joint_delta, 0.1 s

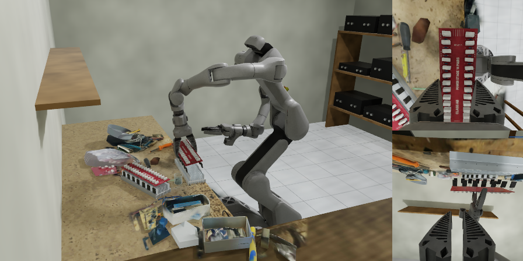R joints -107 -9 -19 -95 149 -54 43, 262 -127 202, 99 -1 13, 2 100 -7, 34. L joints -43 8 113 -83 -54 61 -48, 418 -18 124, -16 0 -99, -99 4 16, 105. Camera 980 1686 915, -32 -88 -34, -94 34 0

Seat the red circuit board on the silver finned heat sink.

R498498502502500498501501 L493492512509482493504460
